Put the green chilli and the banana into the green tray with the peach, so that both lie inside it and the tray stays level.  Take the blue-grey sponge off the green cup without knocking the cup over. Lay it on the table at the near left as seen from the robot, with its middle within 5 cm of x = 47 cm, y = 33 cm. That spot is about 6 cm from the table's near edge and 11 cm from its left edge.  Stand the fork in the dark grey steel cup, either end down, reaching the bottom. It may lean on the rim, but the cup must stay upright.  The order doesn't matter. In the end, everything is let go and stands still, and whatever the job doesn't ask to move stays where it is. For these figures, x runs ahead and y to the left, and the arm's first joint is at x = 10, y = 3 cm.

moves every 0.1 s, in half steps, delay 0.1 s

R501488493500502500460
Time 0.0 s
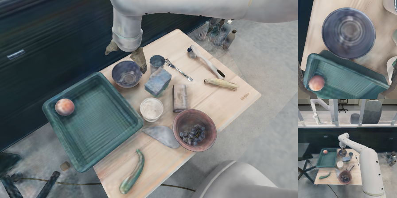C563 R475622354481598497590516459159e575532324

R501476486500502497460
R504466450500502497460
R504466414500504497460
R509474382500504497460
R515482372502506497472
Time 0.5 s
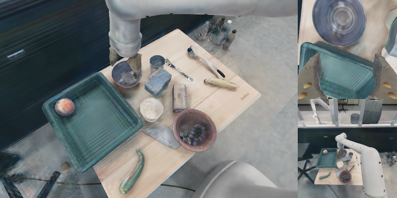C563 R477618340485599497589513455089e576527322

R516488364502506494488
R514490363502506494500
R510492359499506494500
R509492357499506494500
R511494355501508493500
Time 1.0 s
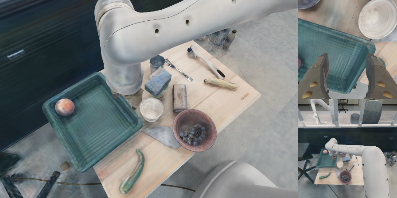C563 R481617305490600498585507447069e576518317

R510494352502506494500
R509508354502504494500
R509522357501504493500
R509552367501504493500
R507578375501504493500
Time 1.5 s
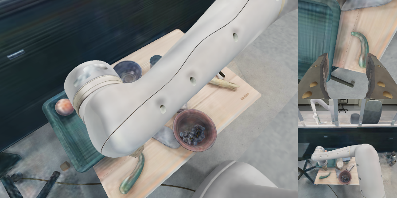C563 R485620270497600499579502439069e565516310

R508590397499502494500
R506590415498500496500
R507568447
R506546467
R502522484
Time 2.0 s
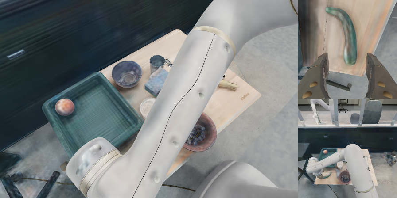C563 R487638250500600499577500437069e549524306

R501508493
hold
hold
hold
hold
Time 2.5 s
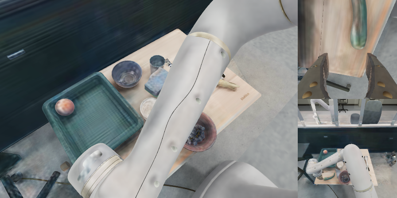C563 R487640249500600499578499437069e547525306

hold
R509504505
R519504508
R547508522501498498500
R564508533
R567522538500498500500
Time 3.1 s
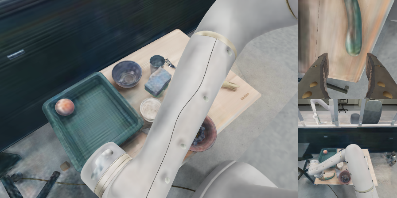C563 R493642251501600499579499438069e550525308

R561534536
R538544523
R515550510
R504542501
R504532498
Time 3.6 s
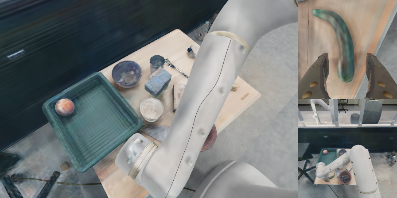C563 R502651256500600499579499438069e556527312

R502516497500498500460
R504506498500498500460
R501500498500500500460
R500500500500500500465
R500500500500500500467
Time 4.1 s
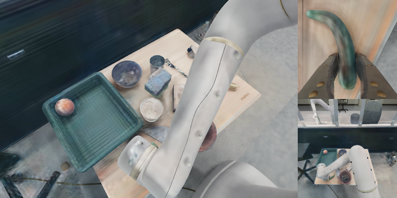C563 R503654256500600499579499439033e555529313

R501500498500500500468
R500500500500500500468
R500490500
R500480500
R500458500
R500440503
R496448505
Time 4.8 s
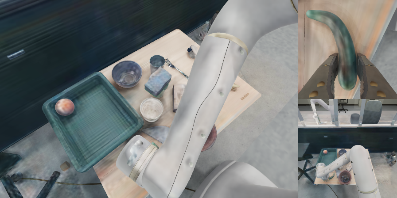C563 R503649255501600499579499439032e556527312

R495462506
R499480504
R498490503
R500496503
hold
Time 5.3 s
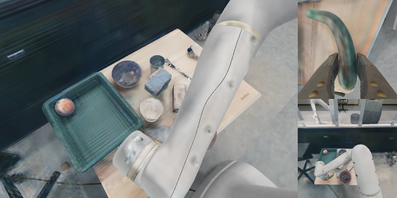C563 R503643256500600499579499439032e559523312

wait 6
R493488505
R485476509
R463452524500504500490
R445434538500508500490
R417432556502512501490
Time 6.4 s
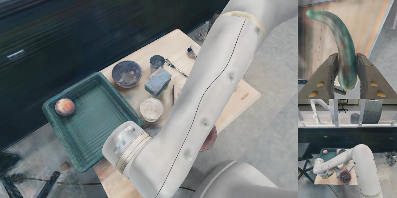C563 R498636259501600499578498438032e560521311

R398438567502514501490
R386462570500514503490
R383486570499514502490
R386516570498514499490
R386536566500512497490
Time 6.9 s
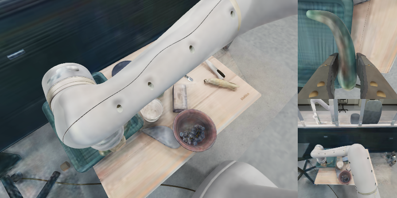C563 R471624279500600500570500428032e554523309

R415578542500512497490
R444614522500512500490
R478616505500506497490e454556494
R497598500e467544497
R501566493
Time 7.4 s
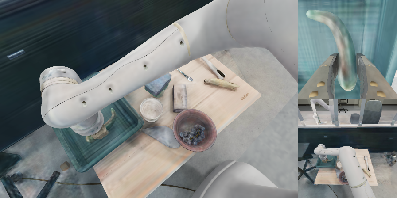C563 R456643288500600500563500422032e540536308

R501548496
R501528498500500500524
R501518498500500500524
R500510500500500500520
R500508500
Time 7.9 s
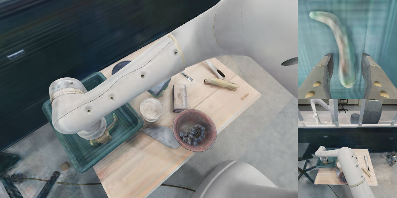C563 R456651288500600499563499423053e537541308

R500506500
R499506502
R500506503
R502504501
R500502500
hold
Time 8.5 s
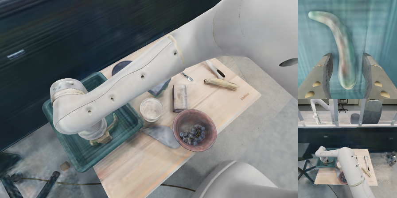C563 R456652288500600499563499423055e538540308

R500486500
R500468500
R514432514500498500540
R529408528500498500540
R552392557502494501537
R571390574500490503517
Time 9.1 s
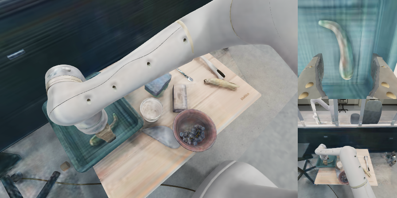C563 R461640291502600499565498424094e544534309

R586396591500490503506
R592406596500488503500
R600428602502486501500
R606446607502486501500e613446516
R613468608500490500500e611456514
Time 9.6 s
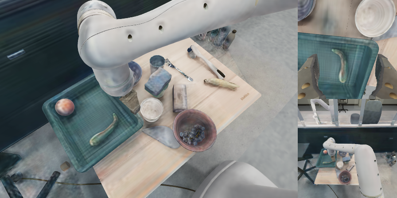C563 R482620312501600499576499435105e569520316

R614482611502492501500
R605496599502494501500
R596502589500496500500
R567506561
R541510538500498500500
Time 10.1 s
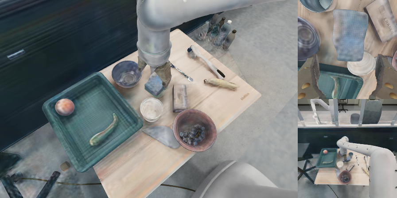C563 R506618336501600500582499442105e591514319

R519508515
R509504505
hold
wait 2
R500514500
R500528500
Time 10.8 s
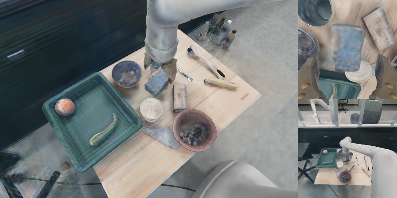C563 R510619339501600500582499443105e594515320

R501548498500502500500
R503558500
R504550498
R504536498
R503518500498502499460
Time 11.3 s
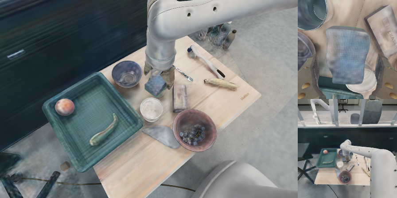C563 R510630339500600500582500443105e593519322

R502508501498502499460
R500502500500500500460
R500500497500500500460
R500500497500500500460
R498500499500500500460
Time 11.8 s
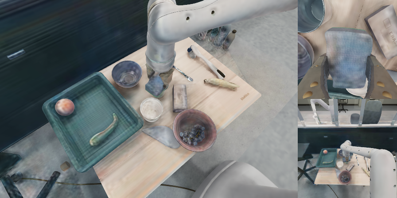C563 R510631339500600500582500442066e592520322

R498500499500500500460
R500488500
R500478500
R497456500
R497442500
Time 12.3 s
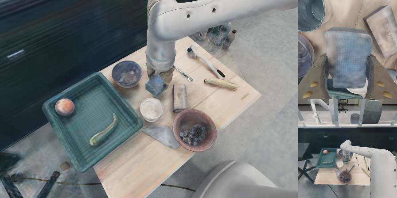C563 R510629339501600500582499442066e593519322

R496448502
R499462502
R500480500
R499490502
R499496502
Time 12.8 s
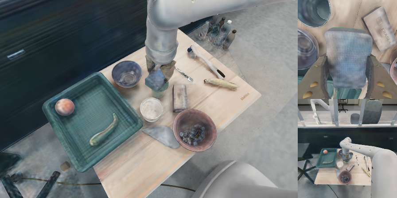C563 R510620339501600500582499442066e594515320

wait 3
R497492488
R494488475
R487488439
R481488411
R471490382
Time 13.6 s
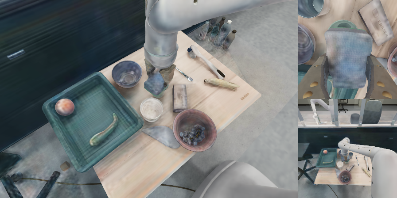C563 R509619331501600500581499441066e593513318

R469494368
R467496359
R466496360
R466502360
R467510359
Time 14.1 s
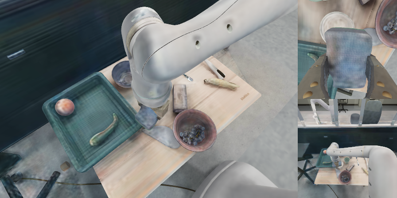C563 R502618298501600499580499440066e585509313

R467528361
R467542364
R474566369
R476582373
R479590381498494499490
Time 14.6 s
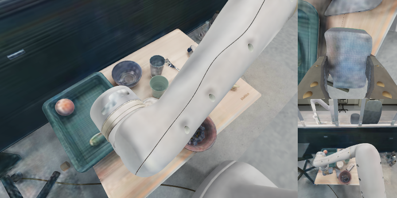C563 R495628266500600500580501440066e565513308

R481592385498494499490
R489584417
R495578448
R501560480
R505544491
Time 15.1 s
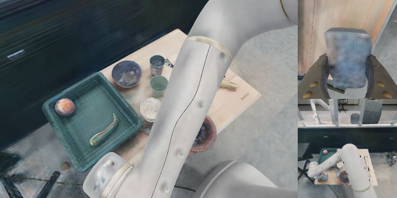C563 R491647247499600500581500442066e545524304

R502526497500500497524
R502516497500500497524
R500508497500500500520
R501506498
R501504498
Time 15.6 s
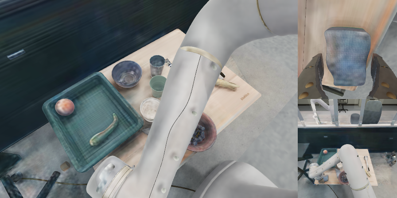C563 R491651246500600500581499442089e542527304

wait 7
R500486500
R500470500
R513434518500504500475
R524410540500508500475
R549412580502518501486
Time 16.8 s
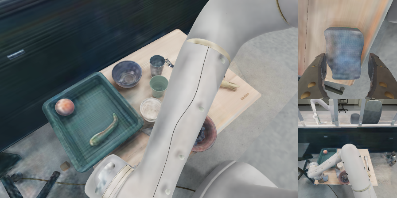C563 R494644247502600499581498441072e548523304

R570424604500526503500
R586448627502532501500
R589466632502534501500
R593482630502536501500
R596490630502540501500
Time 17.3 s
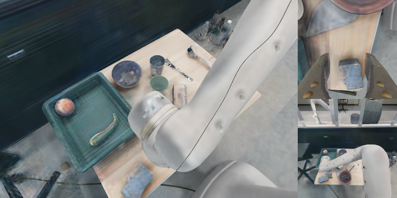C563 R512631271501600499566499425065e579510311

R599494630502542501500
R599496630502542501500
R600496628500542500500
R601496627500542500500
R600494628500542500500
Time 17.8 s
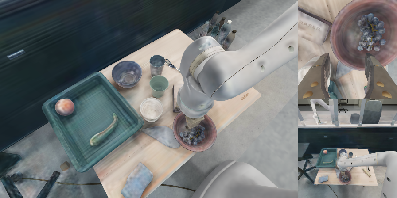C563 R536631301500600499537499407065e610505312

R600494625500542500500
R598496624502540501500
R599498622500538500500
R600510618500536500500
R600522615500532500500
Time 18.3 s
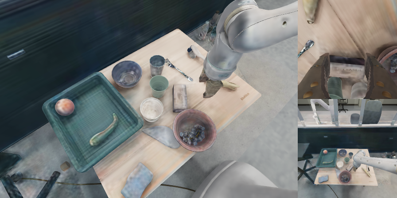C563 R559630332500600500505500400065e630505310

R587538600498526499500
R574548584498522499500
R547542553498514499500
R529530531500510500500
R513514513
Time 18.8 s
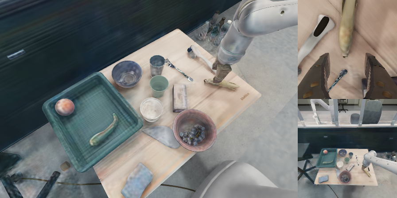C563 R576639352500600500487500401065e638511313

R509504505
R503500502
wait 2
R503516502
R502532501
R501552498
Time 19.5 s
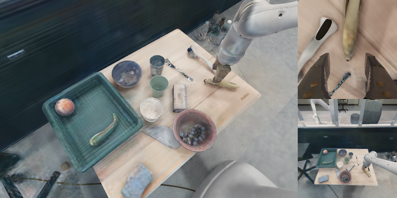C563 R577642354500600500485500401065e638513314

R501564496
R499556494
R498542493
R497520495497498500460
R498508496497498500460
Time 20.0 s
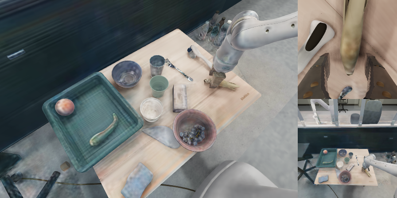C563 R577654354500600500485500401057e637519318

R498500499500500500460
R500500497500500500468
R500500497500500500470
R500500497500500500470
R500500497500500500470
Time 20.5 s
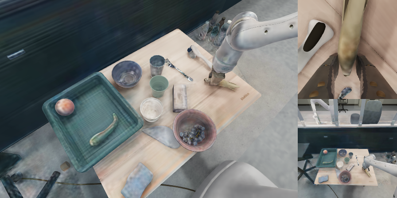C563 R577654354500600500485499401030e637519318

R498490499
R500480500
R499456502
R500440503
R498448506
R498462506
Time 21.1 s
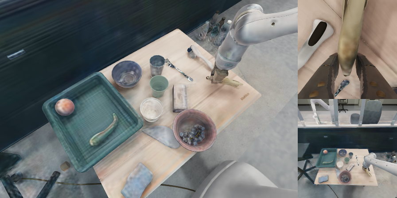C563 R577647353500600499485499401030e638516316

R499478504
R499488504
R498494503
R499496502
R499496502
hold
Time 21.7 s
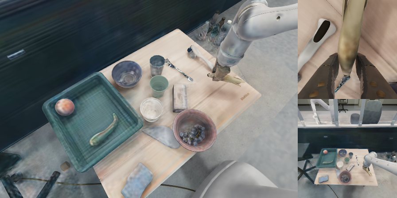C563 R577643353500600499485499401030e638513314

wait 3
R491488498
R484478495500498500490
R462450487500492500490
R444428481500488500490
R412418473502484501490
